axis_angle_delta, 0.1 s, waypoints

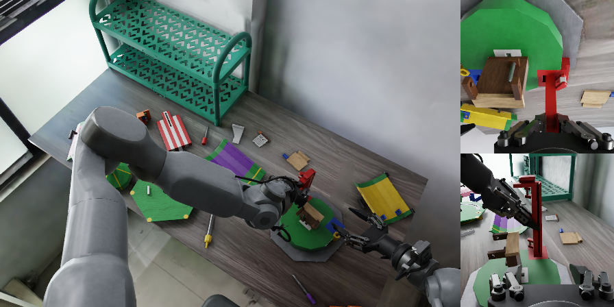R 546 -1 110, 29 86 -42, 95 -32 0, 70. L 573 126 108, 68 -18 -71, 24 97 -1, 16. Camera 62 53 1073, 43 28 -86, 54 -84 0

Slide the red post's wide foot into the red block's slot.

right position: 0.1 0.0 0.1; rotation: -0.52 -0.57 0.64 0.2; gripper: 7.0
left position: -0.1 0.0 0.0; rotation: -0.11 -0.96 0.25 0.7; gripper: 2.6
